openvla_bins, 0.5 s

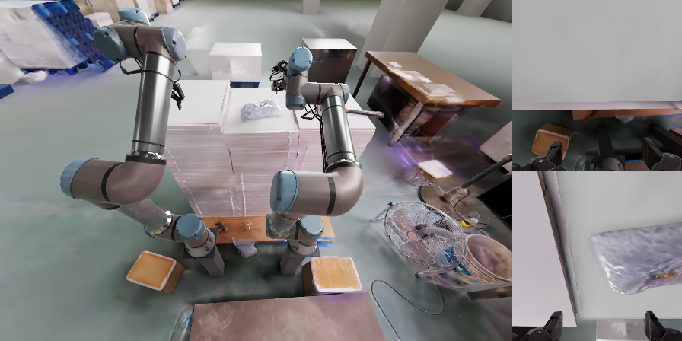R 151 -407 917, -2 -8 100, -100 1 -2, 88. L -371 -263 762, -2 66 76, 100 0 3, 88. Camera 567, 1 -66 -75

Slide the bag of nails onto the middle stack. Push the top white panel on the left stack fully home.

128 127 125 128 128 128 255 128 128 128 128 128 128 255
